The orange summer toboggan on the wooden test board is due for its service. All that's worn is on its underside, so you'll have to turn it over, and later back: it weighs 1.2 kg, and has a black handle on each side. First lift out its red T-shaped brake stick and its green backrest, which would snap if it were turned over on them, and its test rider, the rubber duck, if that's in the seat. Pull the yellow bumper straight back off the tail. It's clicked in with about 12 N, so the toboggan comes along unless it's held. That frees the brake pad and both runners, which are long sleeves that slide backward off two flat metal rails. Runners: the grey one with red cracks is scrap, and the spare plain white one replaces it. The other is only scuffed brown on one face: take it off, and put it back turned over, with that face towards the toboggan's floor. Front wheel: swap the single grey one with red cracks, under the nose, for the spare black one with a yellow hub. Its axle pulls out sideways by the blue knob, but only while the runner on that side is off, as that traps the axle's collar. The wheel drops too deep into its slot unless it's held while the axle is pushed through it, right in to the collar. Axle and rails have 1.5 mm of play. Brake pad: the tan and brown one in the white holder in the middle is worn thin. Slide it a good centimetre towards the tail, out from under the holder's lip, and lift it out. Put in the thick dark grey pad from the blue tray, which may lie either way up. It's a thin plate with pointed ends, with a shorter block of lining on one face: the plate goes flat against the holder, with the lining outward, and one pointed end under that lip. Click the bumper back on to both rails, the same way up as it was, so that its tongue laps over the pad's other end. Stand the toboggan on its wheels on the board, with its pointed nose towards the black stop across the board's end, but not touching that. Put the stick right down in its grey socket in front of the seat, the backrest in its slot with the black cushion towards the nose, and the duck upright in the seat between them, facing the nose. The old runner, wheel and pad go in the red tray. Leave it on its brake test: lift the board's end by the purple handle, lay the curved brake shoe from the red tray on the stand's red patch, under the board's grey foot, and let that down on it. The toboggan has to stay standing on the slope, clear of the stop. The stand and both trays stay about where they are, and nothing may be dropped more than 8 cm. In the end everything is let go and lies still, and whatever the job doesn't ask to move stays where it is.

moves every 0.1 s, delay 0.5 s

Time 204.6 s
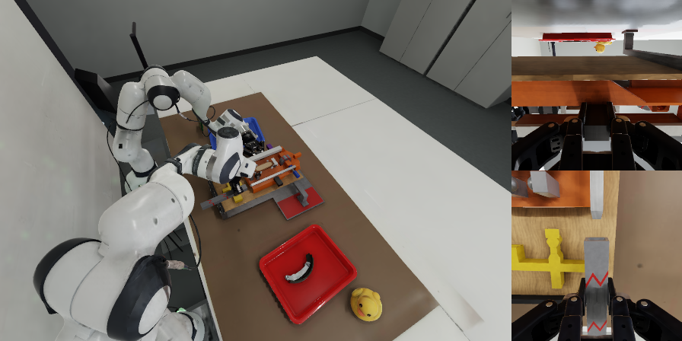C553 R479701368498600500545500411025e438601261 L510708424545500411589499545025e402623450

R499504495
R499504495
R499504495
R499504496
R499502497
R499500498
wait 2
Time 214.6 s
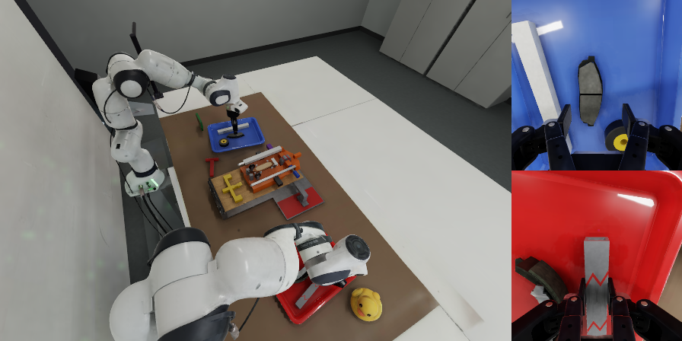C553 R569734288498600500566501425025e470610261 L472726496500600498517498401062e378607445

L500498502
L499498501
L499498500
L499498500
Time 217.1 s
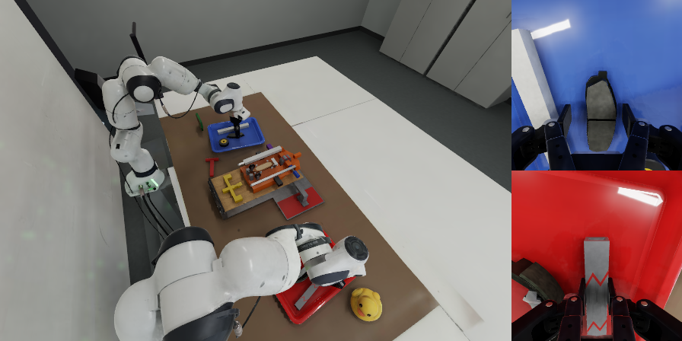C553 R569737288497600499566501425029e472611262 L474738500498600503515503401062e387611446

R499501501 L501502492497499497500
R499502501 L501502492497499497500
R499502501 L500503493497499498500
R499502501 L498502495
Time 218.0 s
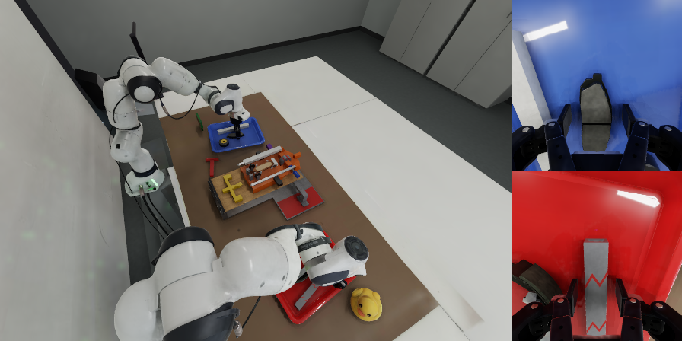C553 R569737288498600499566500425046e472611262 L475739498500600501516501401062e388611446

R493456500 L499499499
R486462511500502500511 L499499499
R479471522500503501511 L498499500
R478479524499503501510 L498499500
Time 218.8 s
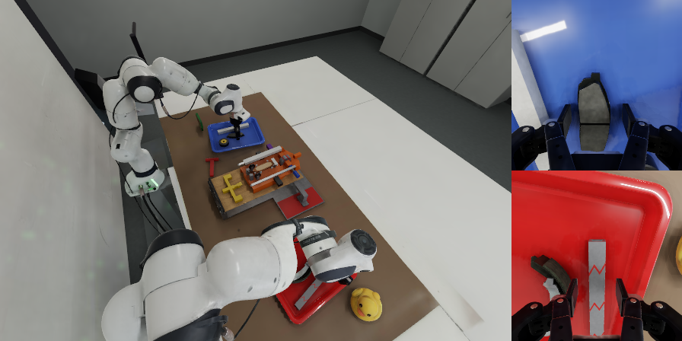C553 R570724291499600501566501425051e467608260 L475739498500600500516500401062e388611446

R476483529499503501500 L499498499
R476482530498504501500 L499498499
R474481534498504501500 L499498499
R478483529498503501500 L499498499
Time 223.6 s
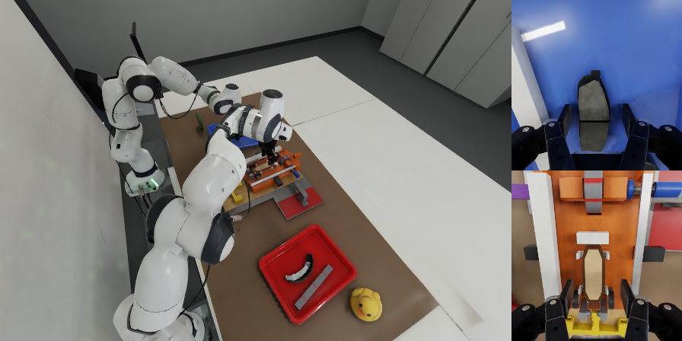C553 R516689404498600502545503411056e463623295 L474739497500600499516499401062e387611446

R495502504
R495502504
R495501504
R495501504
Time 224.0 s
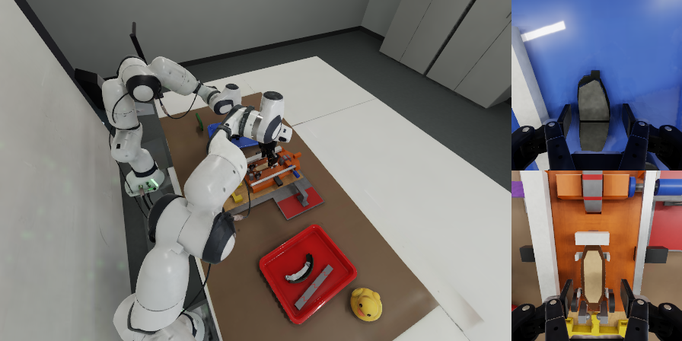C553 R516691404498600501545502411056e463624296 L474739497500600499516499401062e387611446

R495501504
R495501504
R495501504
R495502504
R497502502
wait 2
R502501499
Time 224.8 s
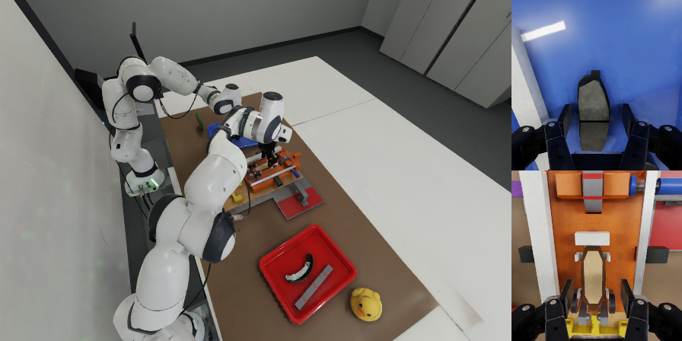C553 R515692404498600501545502411056e463624296 L474739497500600499516499401062e387611446

R502501499
R502501499
R502501499
R502501499
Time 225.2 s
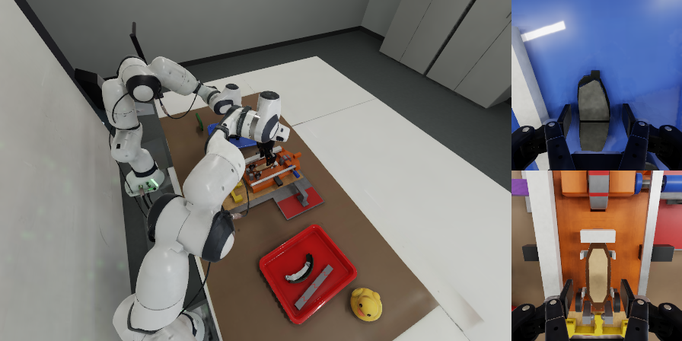C553 R514692405499600501545501411056e462624296 L474739497500600499516499401062e387611446

R501500499
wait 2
R501506499 L501500501501500500460
R501513499 L501500501501500500460
R501520499 L500500500500500500460
R500526498 L499499500500500500460
R499526497 L498499499500500501462
R499524496 L498499499500500501462
R498515495 L499499499500500501462
R499507495 L498499499
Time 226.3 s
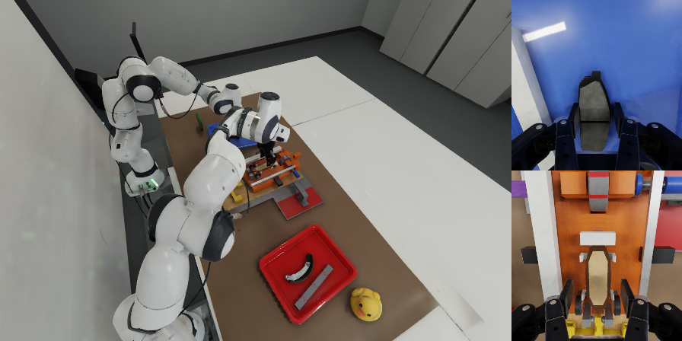C553 R515694405499600501545501411056e463624297 L474739498501600500516500401041e387611446

R499501495 L498488499
R499499496 L498477499
R499499496 L499462496
R499499496 L499449494
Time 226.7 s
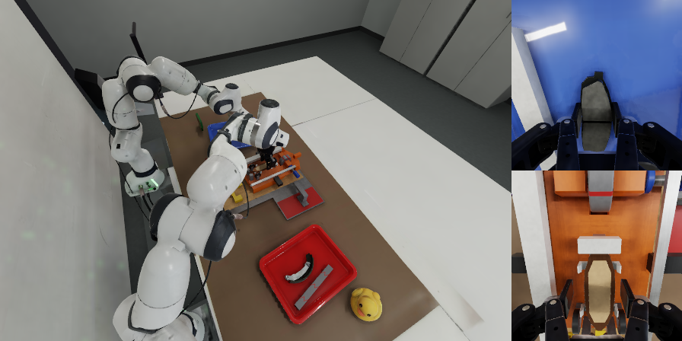C553 R515702406499600501545501411056e463625297 L474739498501600500516500401038e387611446

R499499496 L502444483500495501490
R499499496 L503446472501491500490
R499499496 L503456468501490501490
R499499496 L504462463501489501490
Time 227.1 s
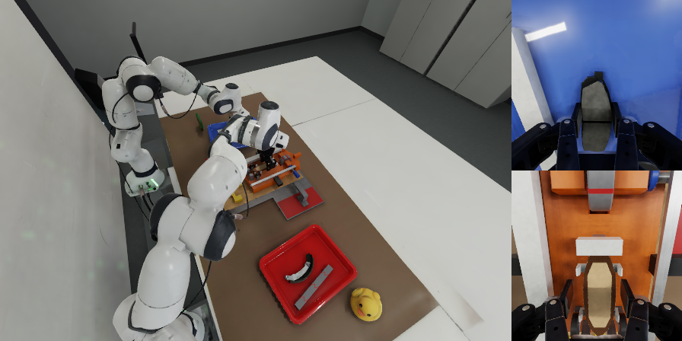C553 R515702406499600501545501411056e463625297 L474738498501600500516500401038e386611446

R499498496 L503465461501488502490
R499498496 L503466461501487502490
R499498497 L501470470501489501490
R499498498 L500470474501490501490
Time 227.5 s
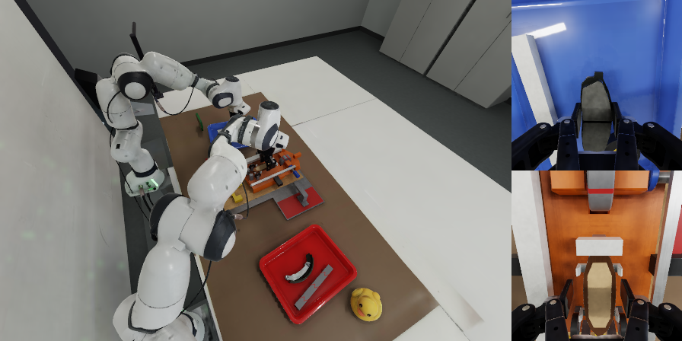C553 R515703406499600501545501411056e463625297 L476726494501600499520499402038e381608445

R500499498 L499472479501491501490
L498473481501492502490
L499474482502493502490
L499476484502493502490
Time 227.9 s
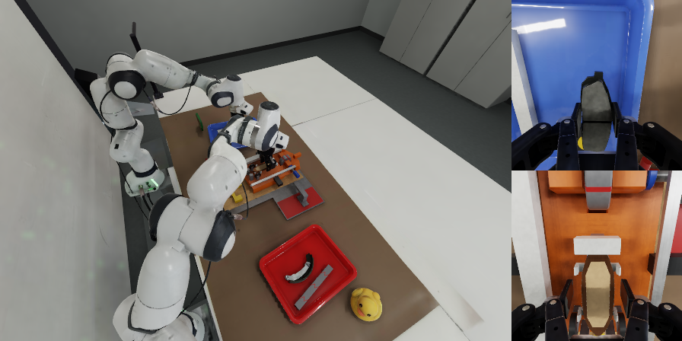C553 R515702405499600501545501411056e463625297 L480718481501600499531499405038e376606442

L498480490502495501490
L497481492502495501490
L496482494502496501490
L496482493502495501490
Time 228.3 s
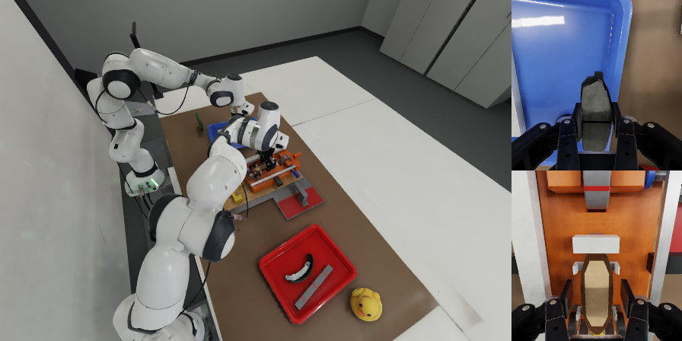C553 R515702405499600501545501411056e463625297 L481714475501600499537498407038e374605441

L497481492502496501490
L497481492502496502490
L496481493502496502490
L496483495502496502490
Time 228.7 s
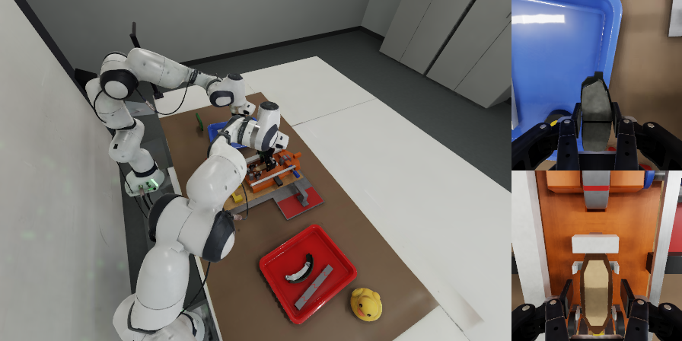C553 R515702405499600501545501411056e463624296 L482712472501600499540499408038e373604440

L496485498502497501490
L495486499502498501490
L495486500
L495486500
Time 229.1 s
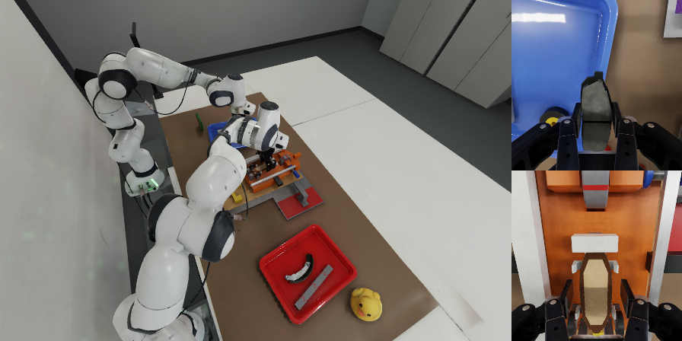C553 R515702404499600501545501411056e463624296 L482710469501600499542499409038e372604440

L495486500
L495486500
L495486500
L495488500
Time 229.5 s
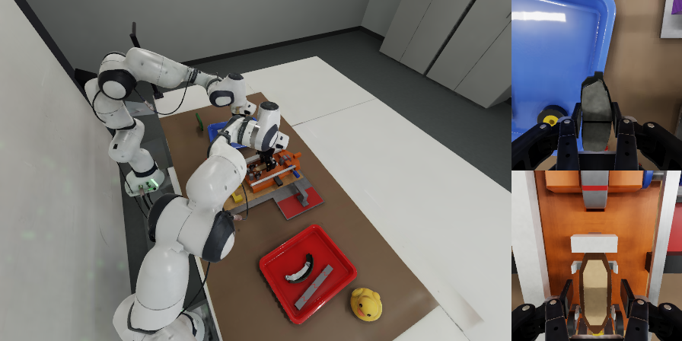C553 R515702404499600501545501411056e463624296 L482710469501600499543499410038e372604440

L496491499
L498496500
hold
L499503501
L499503501
L499503501
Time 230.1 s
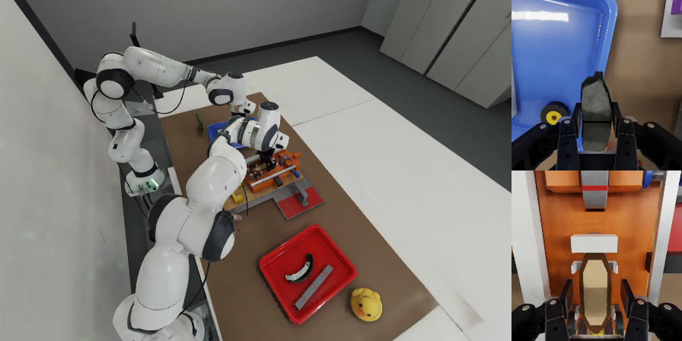C553 R515702404499600501545501411056e463624296 L481706468500600501544500410038e371604440

L499503501
L499503501
L499503501
L499503501
L500503500
L500503500
R499500501500500500460 L500503500
R499500501500500500460 L500502501
R499500501500500500460 L500502501
R499500501500500500461 L500502501
R499500501500500500464 L500502501
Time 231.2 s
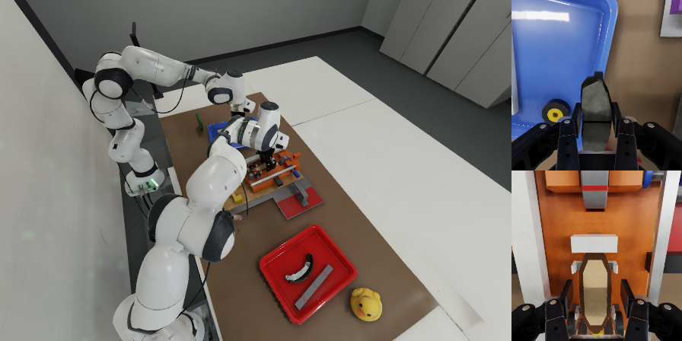C553 R515702404499600501545501411056e463624296 L481706469500600501544501410038e370603440

R499500501500500500464 L500502500
R499500501500500500464 L501502500
hold
hold
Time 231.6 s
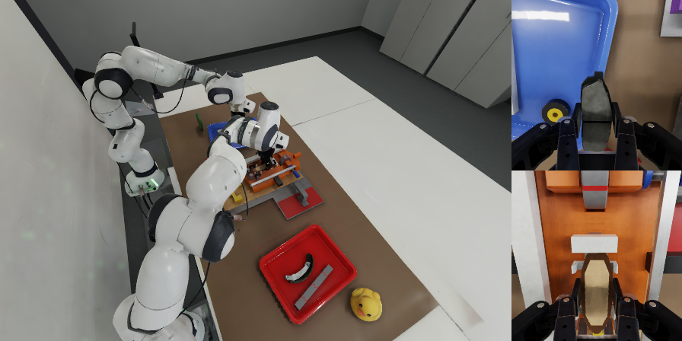C553 R515702404499600501545501411037e463624296 L481706468500600501544501410038e370603440

hold
hold
hold
hold
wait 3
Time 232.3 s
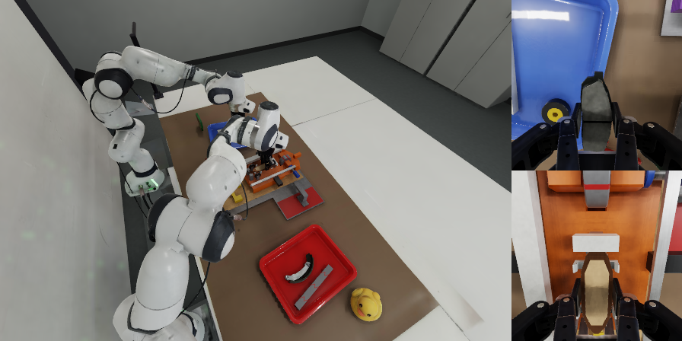C553 R514702405499600501545501411037e463624296 L481706468500600501544501410038e370603440

hold
R498500498
R494500496
R491500494
R487500492
R487500492
R489500493
R492500494
R494500495
R495500495
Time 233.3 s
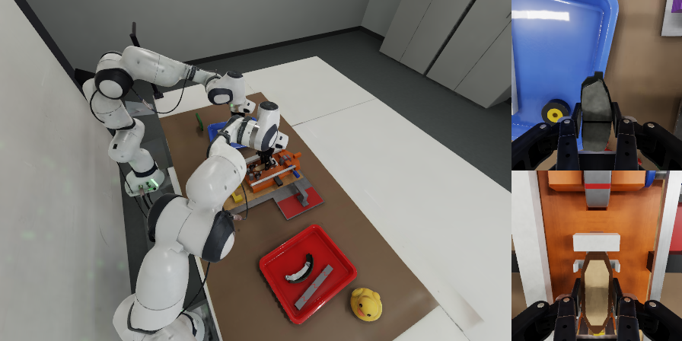C553 R514702405499600501545501411037e462624296 L481706468500600501544501410038e370603440

R495500495
R495490495
R495480495
R497469493
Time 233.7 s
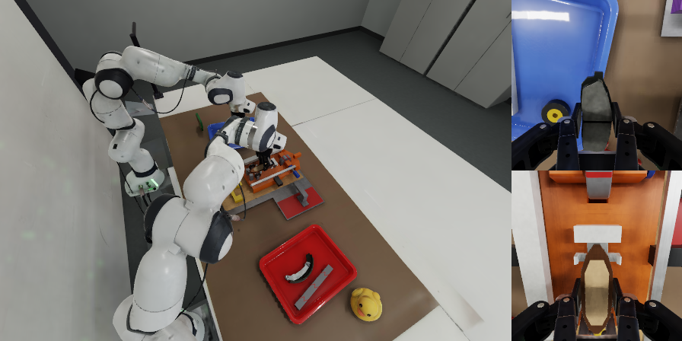C553 R512702404499600501545501411037e461622295 L481706469500600501544501410038e370603440

R498461491
R505466480498503501490 L504493493
R512474470498506501490 L508486485
R520487461499508501490 L512477475
R524496454499509501490 L514471467
R523501449499509502490 L514468463
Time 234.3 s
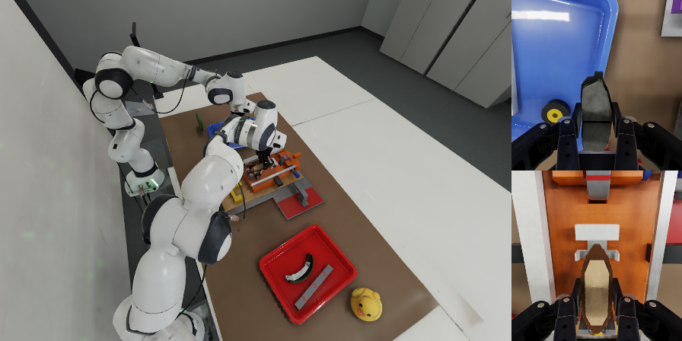C553 R512699403500600502545502411037e461621294 L481706469500600501544501410038e370603440

R513501461500507502490 L509475473
R511502463501507502490 L509478473
R511504464502507502490 L510481471
R515506461502508502490 L513480466
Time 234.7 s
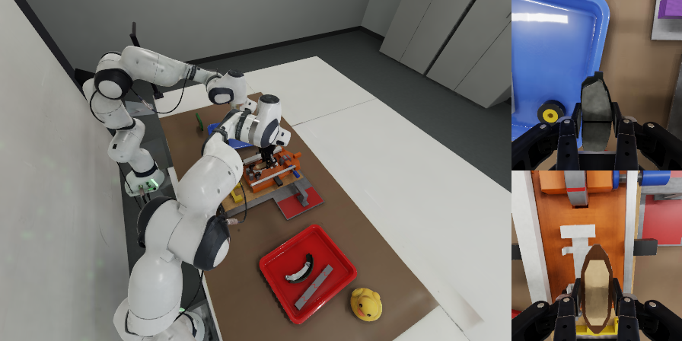C553 R516691397501600501541500409037e460618290 L484703465501600501544500410038e370603439

R512505467502507502490 L511484471
R513505466502507502490 L513488468
R514506465502507502490 L515491466
R517507461502508502490 L518492462
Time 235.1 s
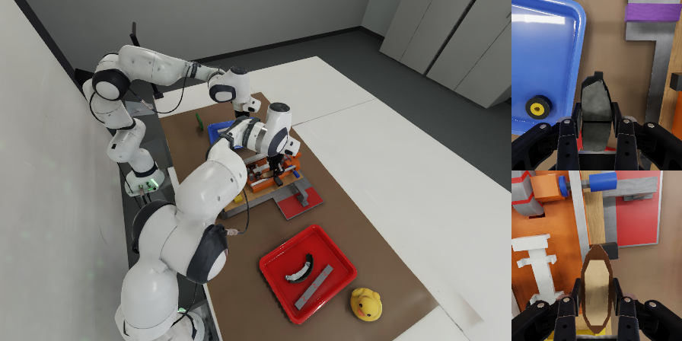C553 R523693386501600499535498406037e460615285 L488695455502600501544500410038e371603437

R512505469502506502490 L514494469
R513505468503507502490 L515496467
R514505467503507502490 L516498466
R517506463503507502490 L518499461
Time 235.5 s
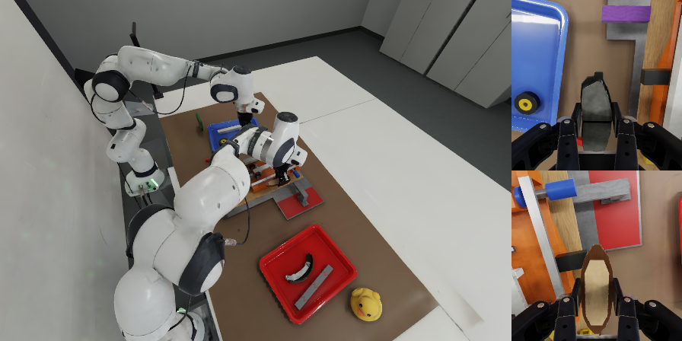C553 R530696375501600498528498404037e460612280 L493690445502600501544500410038e373604436

R513503469503506502490 L514499468
R514504468503506502490 L515499467
R515504467503506502490 L516499466
R518506463503506502490 L518498461
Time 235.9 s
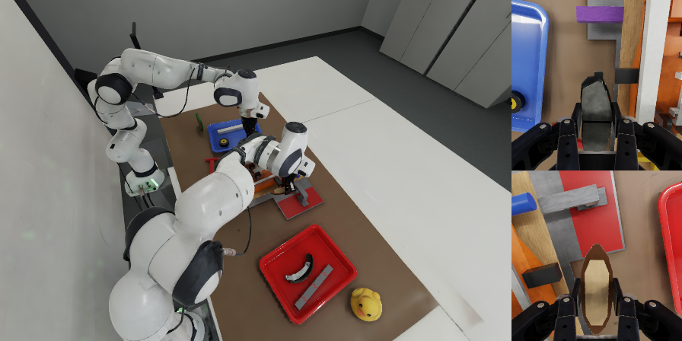C553 R536698367501600498522498402037e460610277 L497689435502600501544500410038e377605434

R513504471503505502490 L514498469
R514504469503505502490 L514498469
R515504468503505502490 L515498471
R519505464504506502490 L516498468
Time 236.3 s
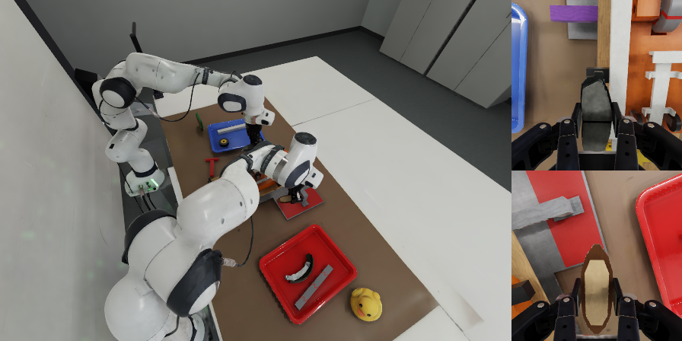C553 R542701357501600498514497401037e460609274 L502689425502600501544500410038e382608431

R514503472504504502490 L512498475
R515505471504504502490 L510502480
R515508470503505501490 L507505485
R518511467503506501490 L506507487
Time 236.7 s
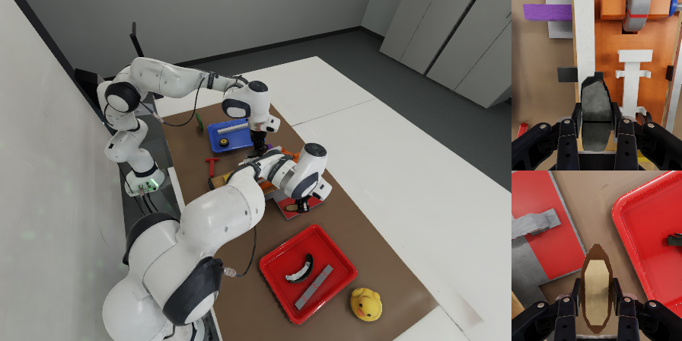C553 R549704347501600497506497400037e461609271 L507689414502600501544500410038e387611428

R513508474503504501490 L504505491
R514514476503505501490 L502507494
R514520479504505501490 L501509497
R517528477503506501490 L500511499
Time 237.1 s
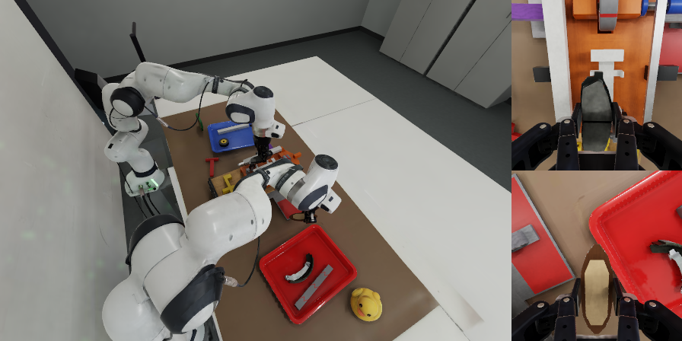C553 R555707338500600497500497400037e463608269 L511690406502600501544500410038e392613426

R514524483503505502490 L500509499
R515529484503505502490 L500505499
R516531487503506502490 L499502500
R515531488503506501490
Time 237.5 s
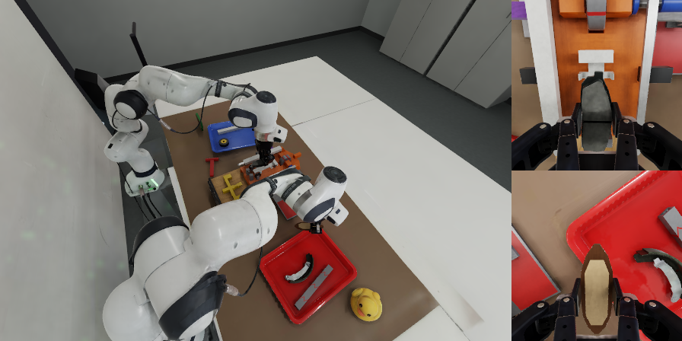C553 R559711330500600497494497400037e464609268 L512693403501600501544500410038e394615425

R512531491503504501490
R508528495502502501490
R505524499
R503519501 L498499500
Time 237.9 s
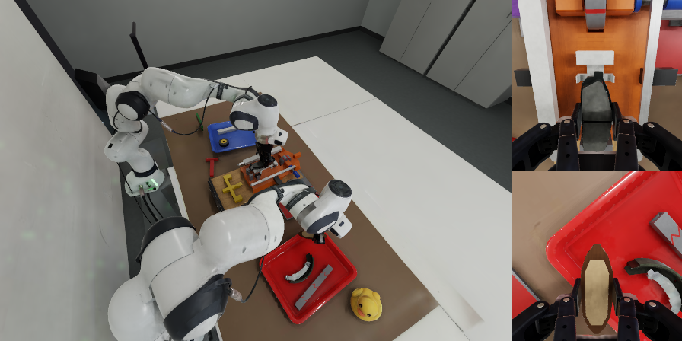C553 R564720323500600498488498401037e467610268 L512695403500600501544501410038e395616425

R503513501 L498499500
R502511501503501500490 L498499501
R502509501503501500490 L499499502
R502509501503500501490 L498499502
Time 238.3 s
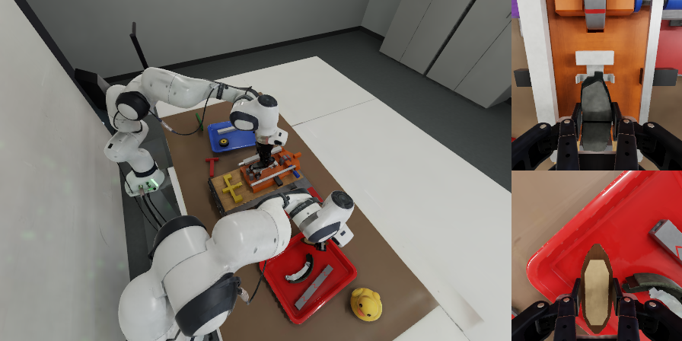C553 R566729320499600498485498401037e471613270 L513695403500600501544501410038e395616425

R501510501 L498499501
R502510501 L498499500
R502509501 L498499500
R502506501 L498499500
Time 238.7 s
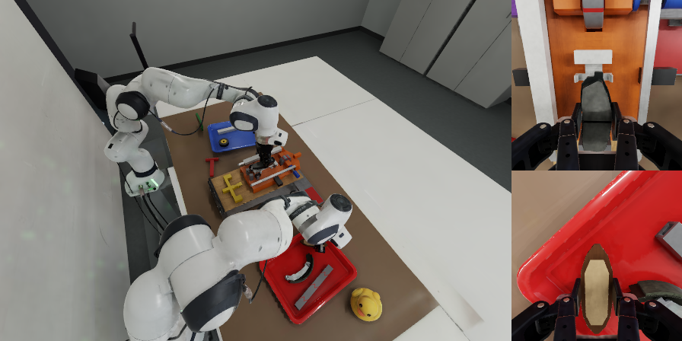C553 R567732320500600498484498401037e472614271 L513695403500600501544501410038e395616425

R502503501 L498499500
R502501501 L498499501
R502500501 L498499501
R502500500 L498499501
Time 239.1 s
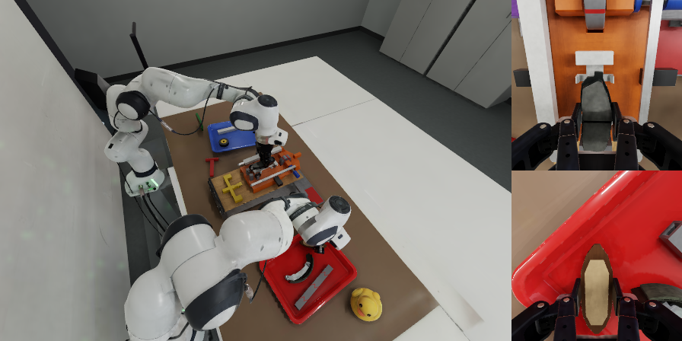C553 R566735320499600498484498401037e473615272 L513695403500600501544501410038e395616425

R502500499 L498499501
L498499501
L498499501
hold
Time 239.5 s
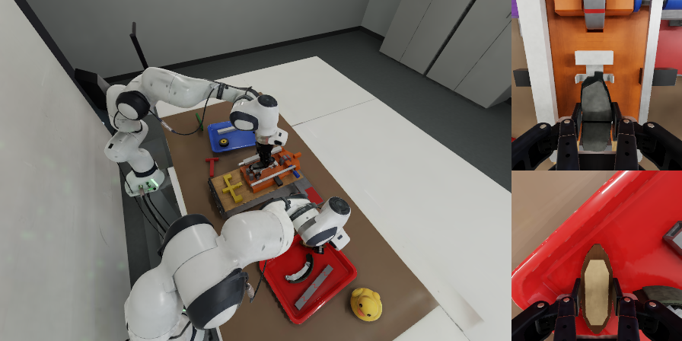C553 R567736320499600499484498401037e474615272 L513695403500600501544501410038e395616425

hold
hold
hold
hold
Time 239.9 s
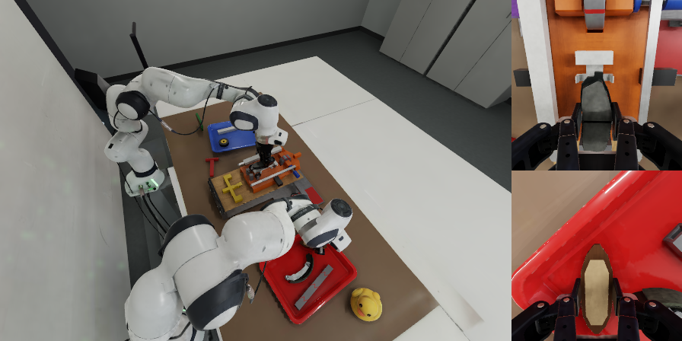C553 R567736320499600500484500401037e474615272 L513695403500600501544501410038e395616425

hold
hold
hold
R500504501 L502504500500499500490
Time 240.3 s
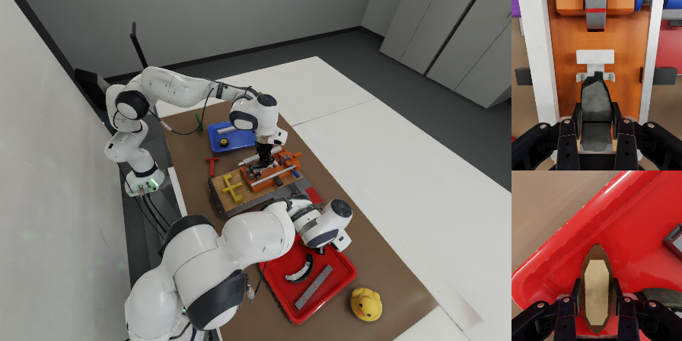C553 R567736320499600500484500401037e474615272 L512695403500600501545501410038e395615425

R500507501 L503508500500498499490
R500510501 L503512500
R500512501 L502515500
R499509501 L501516501
R499506501 L501516501
R499504501 L502511500
R499504501 L502507500
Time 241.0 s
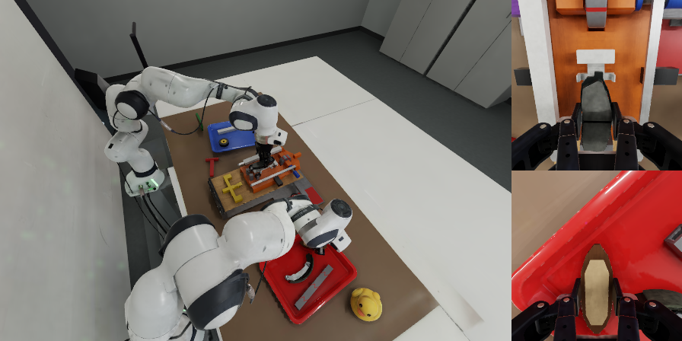C553 R567737320499600500484500401037e474615272 L512696403500600501545501411038e395615425

R499504501500500500520 L503503500
R499504501500500500520 L503502500
R499504501500500500520 L503502500
R498504501500500500512 L503502500
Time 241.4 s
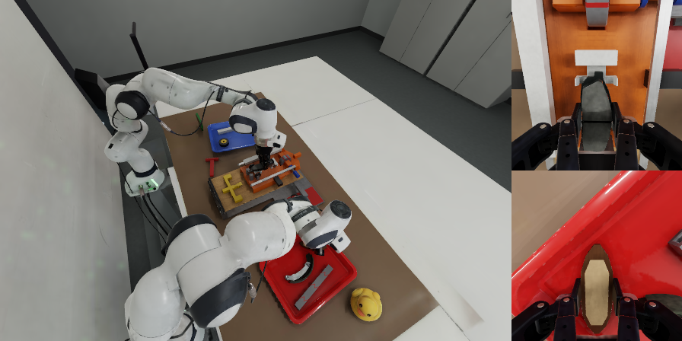C553 R567739320499600500484500401037e475616272 L512700403501600501545500411038e395615425

R498502501 L503502500
R498501500 L503502500
R498501500 L503502500
R498501500 L503502500
